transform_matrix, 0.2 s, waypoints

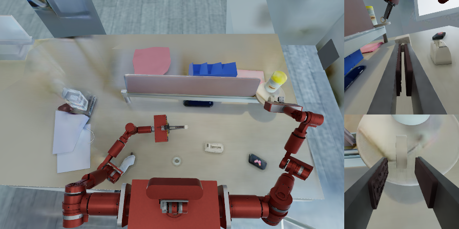R 563 -582 189, 64 -6 -77, -9 -100 0, 31. L 425 -45 115, 9 -100 0, -98 -8 -21, 3. Camera 16 3 1213, 41 1 -91, 2 -100 -1
right matrix: 0.762 -0.095 0.640 0.563 -0.073 -0.996 -0.060 -0.582 0.643 -0.001 -0.766 0.189; gripper: 0.031
left matrix: -0.205 -0.975 0.086 0.425 -0.023 -0.083 -0.996 -0.045 0.979 -0.206 -0.005 0.115; gripper: 0.003

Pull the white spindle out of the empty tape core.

right matrix: 0.757 -0.094 0.647 0.563 -0.073 -0.996 -0.060 -0.582 0.650 -0.001 -0.760 0.189; gripper: 0.030
left matrix: -0.207 -0.974 0.088 0.425 -0.024 -0.085 -0.996 -0.045 0.978 -0.208 -0.006 0.115; gripper: 0.000
